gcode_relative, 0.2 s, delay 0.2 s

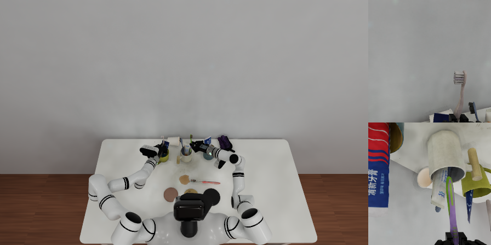R 528 -41 235, 57 68 -46, -75 66 5, 12. L 518 142 244, 83 -25 -50, -28 -96 1, 10. Camera -162 41 1469, 57 -2 -82, -3 -100 1

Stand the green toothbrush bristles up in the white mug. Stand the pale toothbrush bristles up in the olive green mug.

T1 G91 G1 X0.9 Y-1.4 Z0.6 A0.1 B0.1 C-0.5 S0.0
T2 G91 G1 X0.7 Y0.7 Z-1.0 A0.3 B-0.1 C-0.1 S0.0
